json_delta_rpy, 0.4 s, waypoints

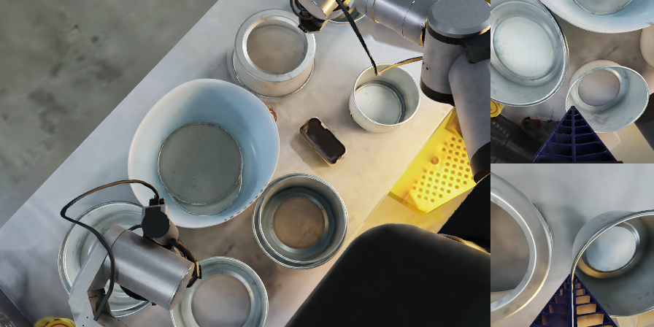R 433 -541 94, 21 -26 -94, 3 -96 27, 4. L 297 84 169, 0 0 -100, -70 -72 0, 0. Camera 190 3 1087, 15 -18 -97, -76 -65 0

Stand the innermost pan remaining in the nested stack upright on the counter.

{"right": {"position": {"x": 1.2, "y": -1.0, "z": -16.1}, "rotation": {"roll": 0.0, "pitch": 0.0, "yaw": -0.3}, "grip": 0.00}, "left": {"position": {"x": 0.2, "y": 0.0, "z": 0.1}, "rotation": {"roll": 0.0, "pitch": -0.1, "yaw": 0.0}}}
